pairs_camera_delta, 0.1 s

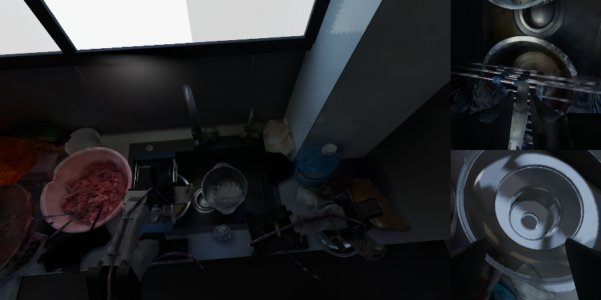R 421 279 868, 42 55 72, -77 63 -3, 87. L -207 178 940, 46 11 88, 11 98 -18, 18. Camera 977, -2 -47 -88

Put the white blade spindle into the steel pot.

R: position x=+26 y=-24 z=-38 rotation rx=+0.2 ry=+1.0 rz=-1.7 grip=+1 | L: position x=+65 y=+0 z=-38 rotation rx=-11.3 ry=+12.4 rz=-8.2 grip=-18
